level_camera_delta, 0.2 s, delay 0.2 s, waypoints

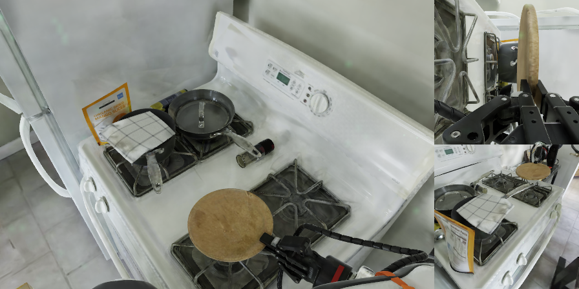R 101 638 309, -79 13 59, -8 -99 12, 11. Camera 791, 0 74 67, 100 0 0

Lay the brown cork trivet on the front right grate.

R506554487503498495489
